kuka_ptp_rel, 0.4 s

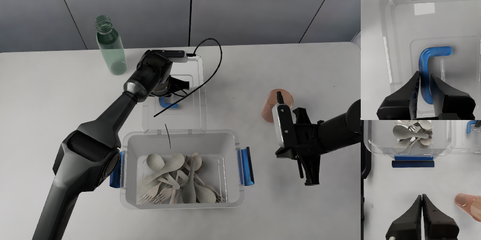R joints -3 81 -54 25 68 -101, 243 -233 165, 4 38 -92, 100 -3 3, 0. L joints -30 149 -131 4 65 -29, 496 46 19, 23 -1 -97, -3 -100 1, 15. Camera 45 10 834, 40 -2 -92, -5 -100 0

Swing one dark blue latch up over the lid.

L: PTP_REL {A1 0.29, A2 -13.43, A3 6.95, A4 -0.04, A5 -1.34, A6 0.68}
L: GRIP(0.0)
